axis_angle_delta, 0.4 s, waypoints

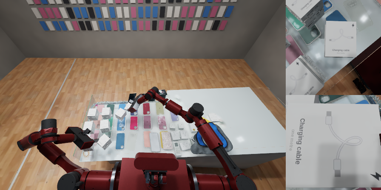R 569 181 101, 22 56 -80, 92 -38 -1, 76. L 251 399 207, 42 -29 -86, -57 -82 0, 91. Camera -65 34 1017, 65 3 -76, 3 -100 -2

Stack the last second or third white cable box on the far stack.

right position: -3.8 8.0 1.8; rotation: 0.41 -0.30 -0.86 6.3; gripper: 6.1
left rotation: 0.88 -0.15 -0.45 0.5
